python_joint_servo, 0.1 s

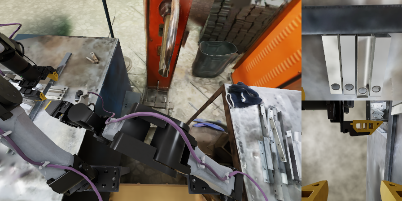R joints 68 141 83 56 -4 90, 225 375 105, 30 95 -3, -1 -3 -100, 48. L joints 36 129 110 -72 0 -48, 350 484 58, -1 -1 -100, 99 -11 -1, 92. Camera 48 7 539, 45 2 -89, 2 -100 -1
right.servo_j([1.195, 2.453, 1.452, 0.970, -0.071, 1.574])
right.gripper.move(0.048)
left.servo_j([0.634, 2.254, 1.916, -1.249, 0.002, -0.831])
left.gripper.move(0.092)

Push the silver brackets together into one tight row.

right.gripper.move(0.047)
left.servo_j([0.626, 2.201, 1.919, -1.283, 0.002, -0.835])
left.gripper.move(0.093)
